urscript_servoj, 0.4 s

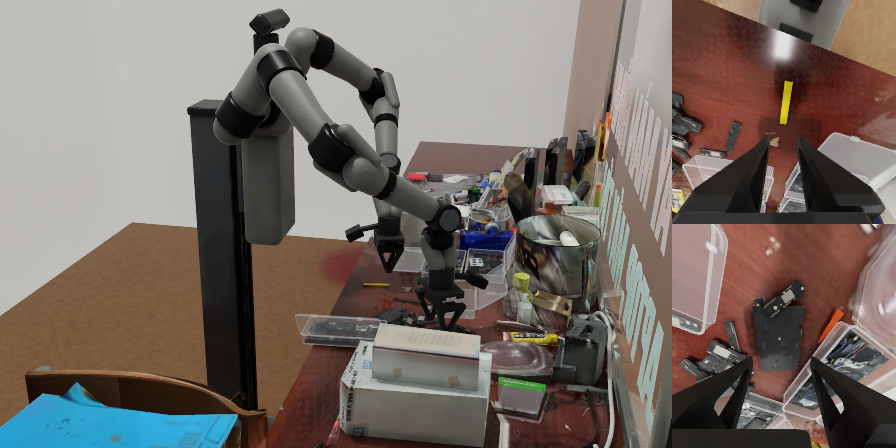R joints -52 32 -73 -67 62 58 -5, 477 -226 35, -1 -1 -100, 54 -84 1, 71. L joints -58 34 -97 -107 -39 5 -57, 328 19 55, 0 -4 -100, -28 96 -3, 33. Torso joints 680. Base. Camera 565 -1764 824, -19 92 -34, 98 20 0
servoj([-0.9163, 0.5564, -1.2664, -1.1633, 1.0842, 1.0193, -0.0877]) # right
rq_move(54) # right
servoj([-1.0133, 0.5991, -1.6892, -1.8693, -0.6894, 0.0809, -0.9902]) # left
rq_move(161) # left
set_torso([0.680])
set_base([0.000, 0.000, 0.0000])

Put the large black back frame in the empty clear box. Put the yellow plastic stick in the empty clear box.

servoj([-0.9226, 0.5480, -1.2664, -1.1627, 1.0833, 1.0146, -0.0944]) # right
rq_move(52) # right
servoj([-1.0201, 0.5671, -1.7382, -1.8693, -0.7400, 0.0513, -1.0128]) # left
rq_move(158) # left
set_base([0.000, 0.000, 0.0001])
